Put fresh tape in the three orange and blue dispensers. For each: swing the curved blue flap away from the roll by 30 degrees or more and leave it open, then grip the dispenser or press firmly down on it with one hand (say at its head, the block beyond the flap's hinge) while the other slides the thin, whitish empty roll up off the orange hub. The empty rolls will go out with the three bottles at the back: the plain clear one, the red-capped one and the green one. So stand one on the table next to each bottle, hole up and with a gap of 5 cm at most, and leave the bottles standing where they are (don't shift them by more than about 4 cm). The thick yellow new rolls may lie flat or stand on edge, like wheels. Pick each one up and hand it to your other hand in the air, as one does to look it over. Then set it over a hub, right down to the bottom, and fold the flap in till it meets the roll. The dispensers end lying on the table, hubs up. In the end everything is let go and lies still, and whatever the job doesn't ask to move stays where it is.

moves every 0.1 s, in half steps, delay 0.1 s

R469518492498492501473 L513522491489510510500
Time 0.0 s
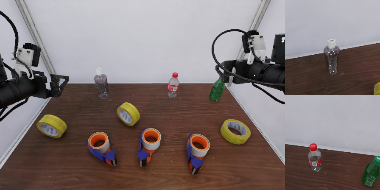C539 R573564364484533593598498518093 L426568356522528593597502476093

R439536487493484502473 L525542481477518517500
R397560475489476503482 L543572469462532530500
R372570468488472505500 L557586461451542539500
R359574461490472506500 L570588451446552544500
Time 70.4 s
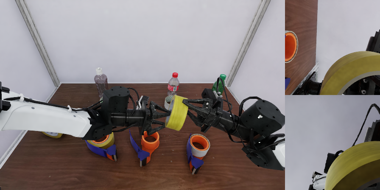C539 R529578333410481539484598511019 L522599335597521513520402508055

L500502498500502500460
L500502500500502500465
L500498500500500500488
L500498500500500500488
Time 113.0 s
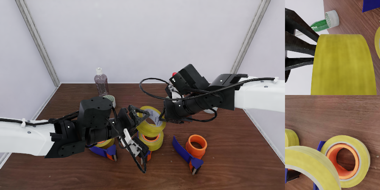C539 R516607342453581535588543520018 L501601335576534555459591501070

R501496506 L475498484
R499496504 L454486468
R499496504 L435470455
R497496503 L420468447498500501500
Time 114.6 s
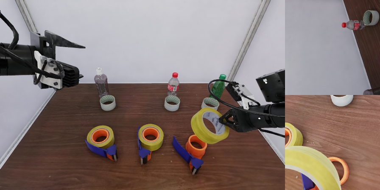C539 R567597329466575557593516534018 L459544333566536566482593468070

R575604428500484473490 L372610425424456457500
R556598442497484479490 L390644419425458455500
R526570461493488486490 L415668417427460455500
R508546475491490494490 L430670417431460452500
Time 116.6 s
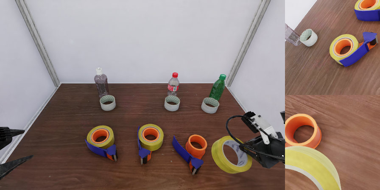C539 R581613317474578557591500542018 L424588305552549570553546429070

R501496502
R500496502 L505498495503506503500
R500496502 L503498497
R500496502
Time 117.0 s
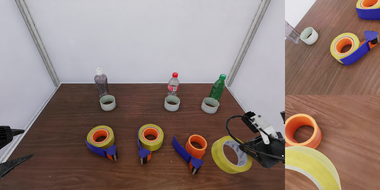C539 R581613317474578557591500542018 L424588305551550570553545429070

R501496502
R501496502
R501496502
R500496502
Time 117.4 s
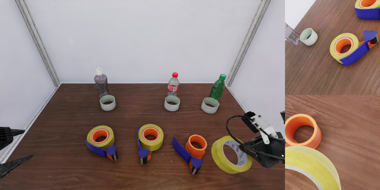C539 R581613317474578557591500542018 L424588305552550570552547428070

R488496522
R478496540
R465498559
R458498572
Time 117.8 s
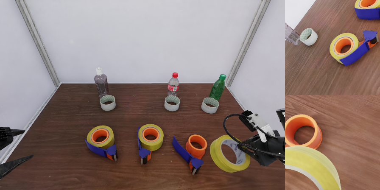C539 R580614319474580554591501542018 L424588305552550570552547428070

R455494575508504502490
R455492573512504503490
R457492568513504505490
R460496560513504505490
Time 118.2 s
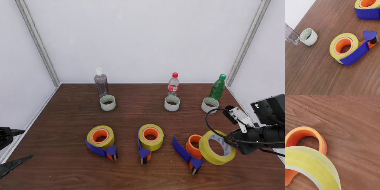C539 R573617327474582551590501543018 L424588305552550570552547428070

R467504550511504505490
R473508541512504503490
R482510533512504503490
R488516524510504502490
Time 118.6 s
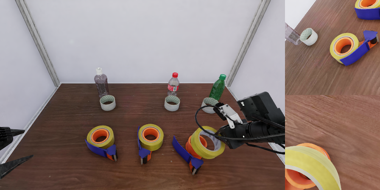C539 R568619333474581552590502543018 L424588305552549570552547429070

R494530515508504502490
R501546506
R502552500
R504546501
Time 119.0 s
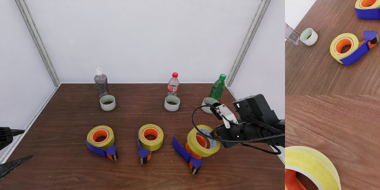C539 R567622335473580554591502542018 L424588305552549570552547429070

R501532504
R501522506
R500516508
R500512508
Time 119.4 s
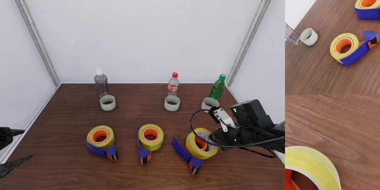C539 R566626336473579555591502542018 L424588305552549570552547429070

R500512510
R498510510
R497510512
R497510514499500496490
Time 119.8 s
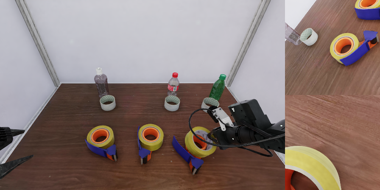C539 R566626338473578556591502542018 L424588305552549570552547429070

R497512514493500494490
R497514514490500491490
R497512514488500491490
R496508516488500491490
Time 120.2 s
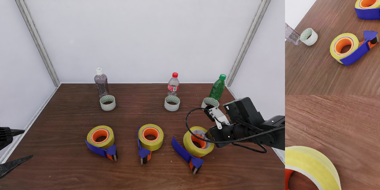C539 R565629340474581553591502542018 L424588305552549570552547429070

R499512512484500490490
R500514508482500489490
R503516503480500489490
R505518497478500488490
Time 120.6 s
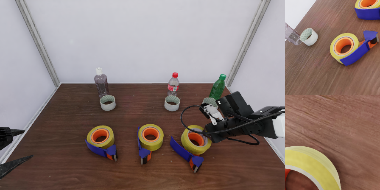C539 R563630343478586546591501542018 L424588305552549570552547429070

R506518493478500488490
R506520491476500488490
R509516488482500489490
R510512486487500493490
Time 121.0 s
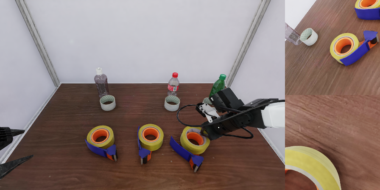C539 R562632344482590539591501541018 L424588305552549570552547429070

R510508484493500494490
R510506486495500497490
R509504488495500497490
R509504488495500497490
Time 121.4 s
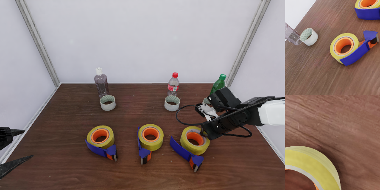C539 R563632344483591536591501541018 L424588305552549570552547429070

R509504488
R507504489
R506502491
R505502495
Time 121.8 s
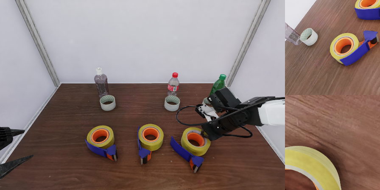C539 R563633343483592535591501541018 L424588305552549570552547429070

R503500497
hold
hold
hold
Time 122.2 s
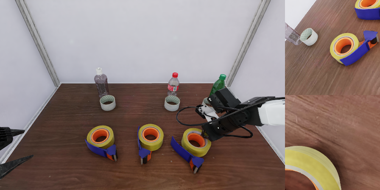C539 R563633342484593534591501541018 L424588305552549570552547429070

hold
R502498500502500500516
R500498500502500500516
R500498500502500500514
hold
